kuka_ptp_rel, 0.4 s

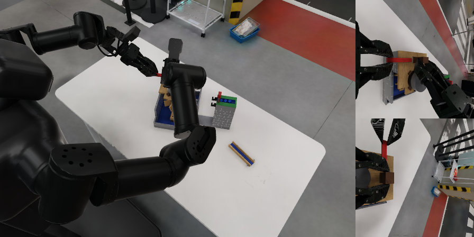R joints -59 -19 51 -84 -75 58 -34, 617 24 170, 61 34 -71, 49 -87 0, 30. L joints -52 49 -52 -95 41 41 -33, 564 122 152, 36 -65 -66, -87 -49 0, 14. Camera 17 -490 976, 42 37 -83, 65 -76 -1

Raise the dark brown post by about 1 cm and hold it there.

R: PTP_REL {A1 -0.47, A2 0.31, A3 -0.42, A4 0.18, A5 -0.44, A6 0.53, A7 -0.35}
R: GRIP(26.1)
L: PTP_REL {A1 0.00, A2 0.01, A3 -0.01, A4 -0.08, A5 0.04, A6 0.06, A7 0.08}
L: GRIP(0.0)
